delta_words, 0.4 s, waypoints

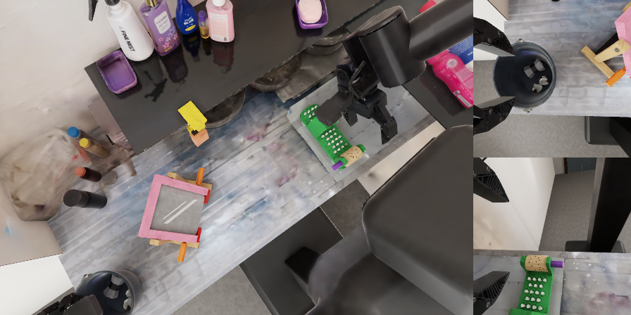R 369 722 225, 44 80 -41, -46 59 67, 103. L -361 725 -226, -1 100 0, 56 0 -83, 69. Camera 950, 0 98 22, 100 0 0

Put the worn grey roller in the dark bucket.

done
